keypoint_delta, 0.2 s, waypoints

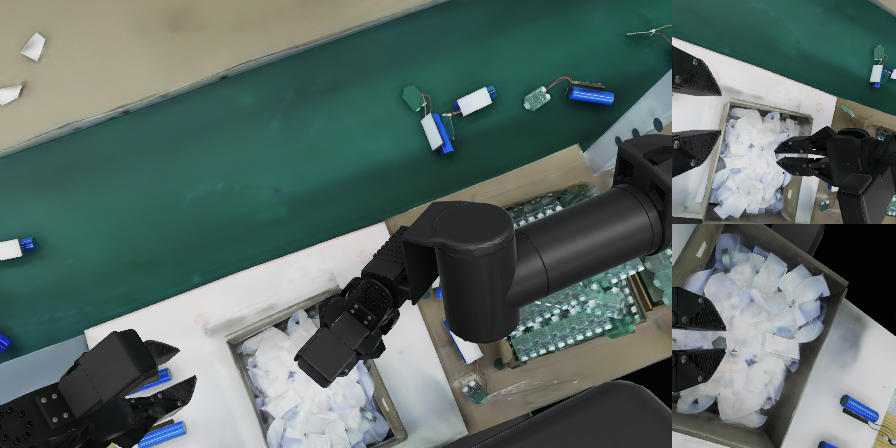R -16 930 45, -31 88 -35, -76 0 65, 17. L -177 767 22, 41 86 29, 57 0 -82, 33. Camera 1030, 0 97 24, 100 0 0

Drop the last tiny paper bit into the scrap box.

R500508500494500506505500497 L500500500502500496497500503
